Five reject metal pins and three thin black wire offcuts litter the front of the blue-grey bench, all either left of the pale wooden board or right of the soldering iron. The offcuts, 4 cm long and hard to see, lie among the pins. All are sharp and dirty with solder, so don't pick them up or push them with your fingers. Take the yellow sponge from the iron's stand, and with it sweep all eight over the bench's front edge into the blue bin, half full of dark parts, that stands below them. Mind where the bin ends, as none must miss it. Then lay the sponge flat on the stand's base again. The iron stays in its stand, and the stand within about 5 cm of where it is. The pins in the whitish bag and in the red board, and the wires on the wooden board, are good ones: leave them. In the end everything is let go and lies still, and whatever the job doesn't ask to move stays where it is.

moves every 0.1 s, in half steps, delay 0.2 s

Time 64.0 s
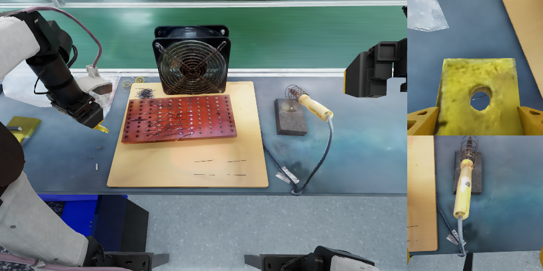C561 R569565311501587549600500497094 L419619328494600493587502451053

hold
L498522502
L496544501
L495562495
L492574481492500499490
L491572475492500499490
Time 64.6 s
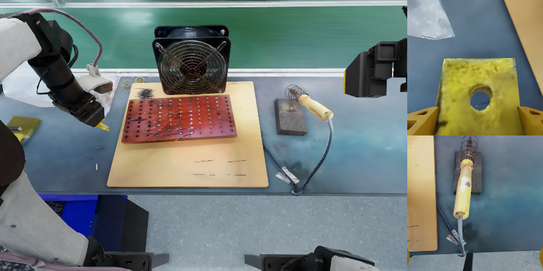C561 R569565311501587549600500497094 L419621330493600496587504451053

L490568472492500499490
L492554473492500499490
L494544473490502499490
L483526461494504499490
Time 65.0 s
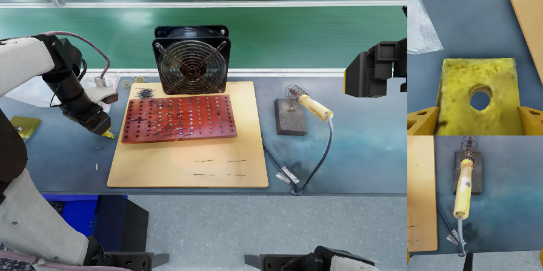C561 R569565311501587549600500497094 L419630329493600495587503451053

L470514450498506502490
L454514423496514503490
L441514401491522507490
L430516390489528509490
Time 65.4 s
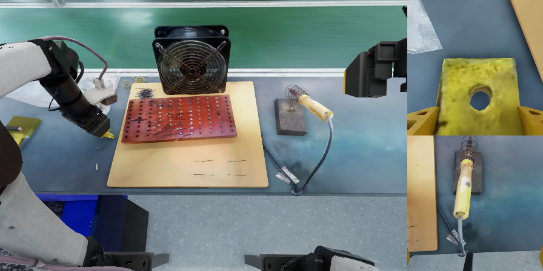C561 R569565311501587549600500497094 L419631327496600499587503450053

L428516389487534510490
L426516391487534510490
L425516393487536510490
L424516393487530510490
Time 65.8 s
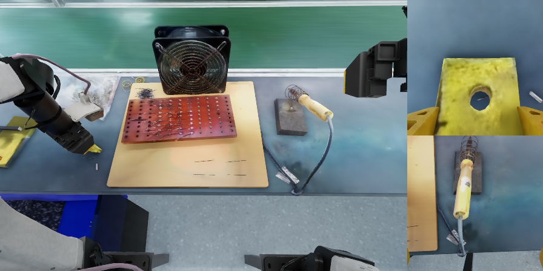C561 R569565311501587549600500497094 L410631315496600501582504443053

L425516393485526508490
L425516393485518508490
L427516395485514508490
L431524394483512506490
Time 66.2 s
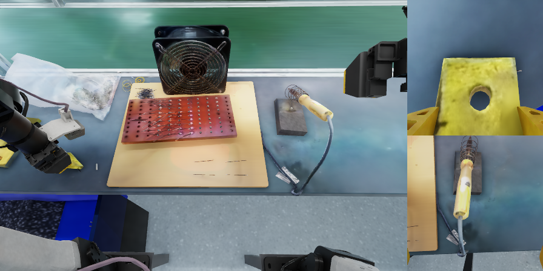C561 R569565311501587549600500497094 L400631303496600501576504435053

L436534391482512502490
L436530393482510502490
L430526388481510504490
L430518392479508507490
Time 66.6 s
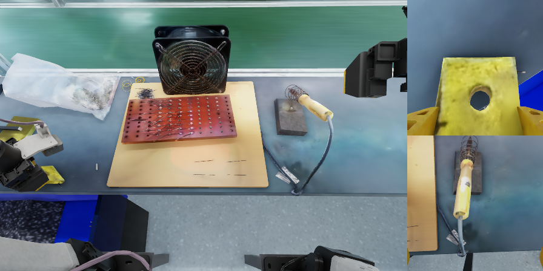C561 R569565311501587549600500497094 L390631293497600503575504434053

L432508402481506508490
L456476421481506508490
L476442440485504508490
L499430466487506506490
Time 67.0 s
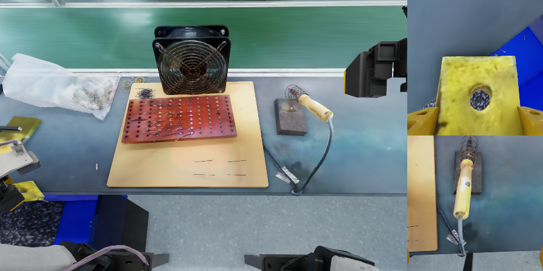C561 R569565311501587549600500497094 L380631282497600501575503434053

L508426487495506507490
L521440511500506512490
L534458531502508514490
L569486556499512508490
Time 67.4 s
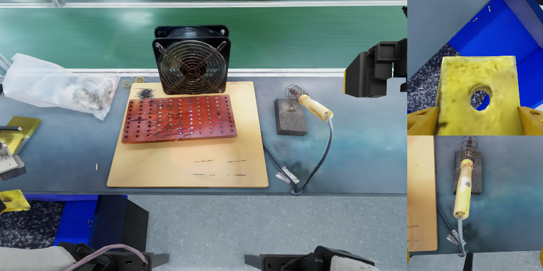C561 R569565311501587549600500497094 L381622276498600494574497433053

L598506564496514501490
L620514568494516501490
L629514564496516501490
L617498572501516506490
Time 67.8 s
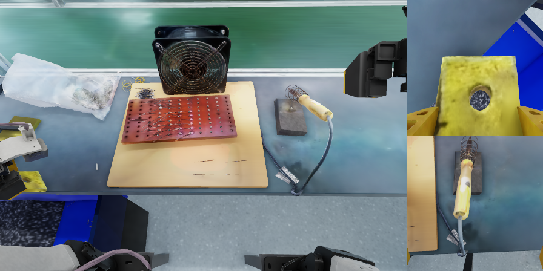C561 R569565311501587549600500497094 L392620289495600495565499424053

L606488579505514507490
L588488566505512507490
L571492556505510507490
L547500528501506504490
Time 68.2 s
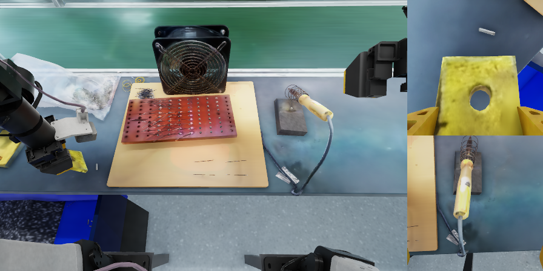C561 R569565311501587549600500497094 L414620303494600496552500415053

L530500514499504504490
L509500505
hold
L494500499
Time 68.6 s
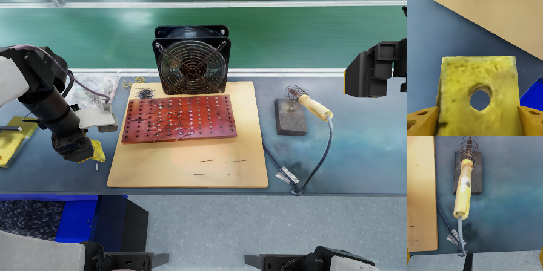C561 R569565311501587549600500497094 L423620309493600498547501412053

L494498499
L494498499
L494498499
L496498499
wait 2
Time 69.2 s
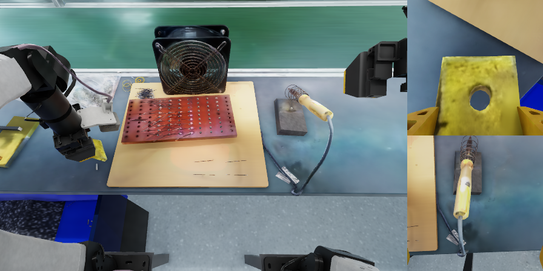C561 R569565311501587549600500497094 L423620309493600498548502412053

hold
hold
hold
L496524501
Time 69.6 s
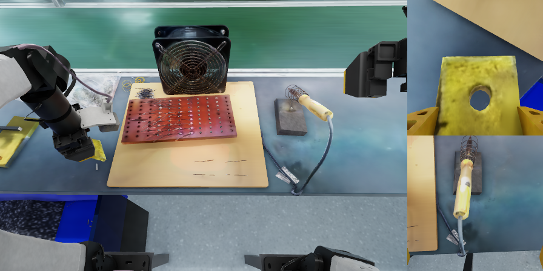C561 R569565311501587549600500497094 L423620309492600498548502412053

L490550503
L487572494
L488588472490498497490
L490574466488500496490
L492558467488502496490
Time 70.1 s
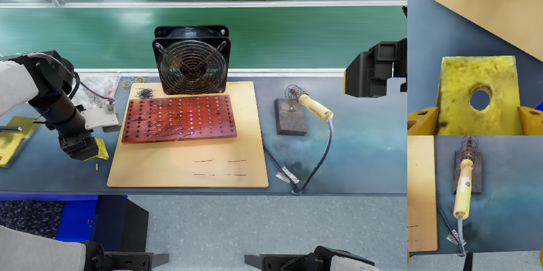C561 R569565311501587549600500497094 L422626312491600501548505412053

L480528467494504499490
L465512461498506500490
L439512445
L418514435496504503490
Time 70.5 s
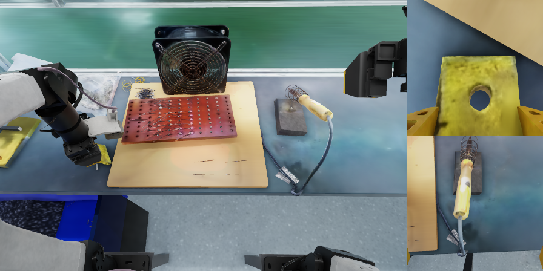C561 R569565311501587549600500497094 L421631310493600500548504412053

L413524428490500501490
L417534424486496498490
L422532423486490498490
L422530419488486498490
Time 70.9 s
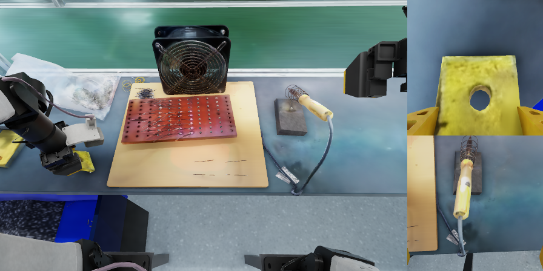C561 R569565311501587549600500497094 L409631304493600501551504414053

L420526421490484501490
L417520424492484501490
L418516422492488503490
L415514424492492503490
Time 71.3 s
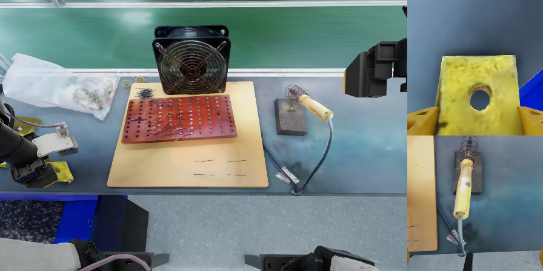C561 R569565311501587549600500497094 L396631296494600501561504421053

L419514425492498501490
L423514425492504501490
L452504433495506491490
L479492443498504484490
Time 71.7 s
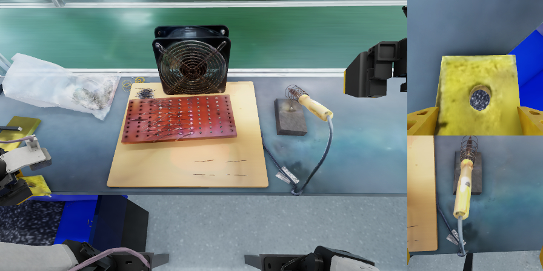C561 R569565311501587549600500497094 L383631286494600500568504426053

L499458462510500473490
L504426482523496467490
L492412503534494474490
L484418512539494481490
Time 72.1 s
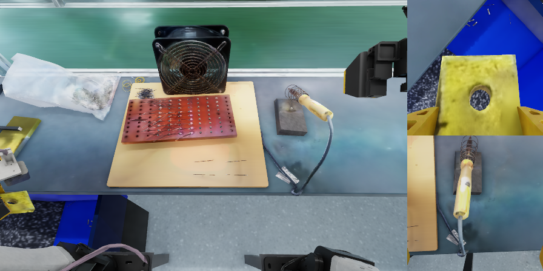C561 R569565311501587549600500497094 L380626275504600497569495428053

L490446517532496486490
L495470520523500491490
L502490516515502492490
L503498510511502493490
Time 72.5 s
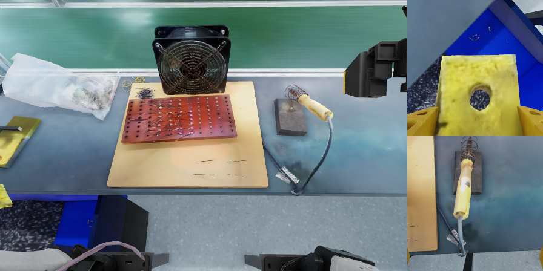C561 R569565311501587549600500497094 L377613275512599510573498431053

L503502506509500495490
L503502504509500495490
L501502504509500495490
L501502504506500497490
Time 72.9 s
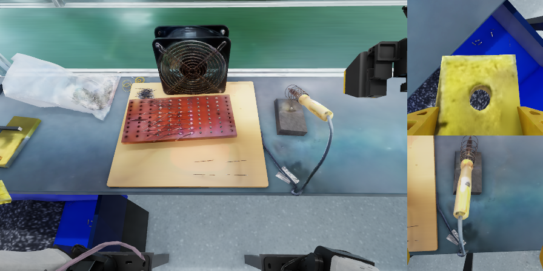C561 R569565311501587549600500497094 L378612277513598512572499431053

L502502502506500497490
hold
hold
L502504500
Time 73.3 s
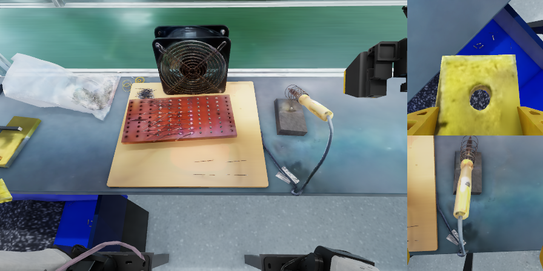C561 R569565311501587549600500497094 L378612277514598515573500431053

L502504500
L502504498
L502504498
L519502507501500496490
